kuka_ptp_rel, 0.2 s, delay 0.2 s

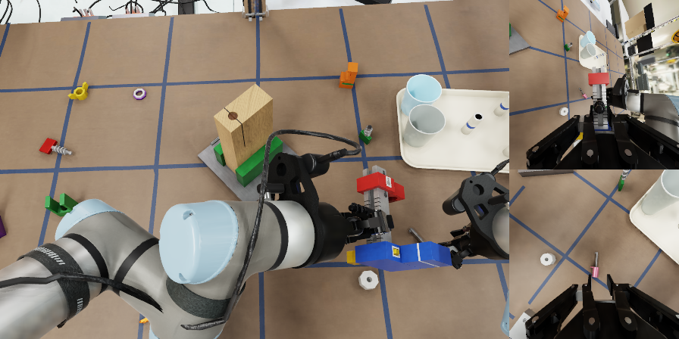R joints 60 -111 148 -133 -81 294, 334 -363 87, 15 10 -98, 59 -81 1, 33. L joints -125 -96 -124 -7 61 -48, 321 -177 263, 22 -75 -63, -7 -65 75, 27. Camera 170 -22 809, 41 3 -91, -2 -100 -4

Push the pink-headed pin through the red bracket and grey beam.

R: PTP_REL {A1 -0.06, A2 0.15, A3 -0.07, A4 -0.01, A5 0.13, A6 -0.14}
R: GRIP(33.5)
L: PTP_REL {A1 0.00, A2 -0.09, A3 0.17, A4 -0.10, A5 -0.07, A6 0.05}
L: GRIP(0.1)
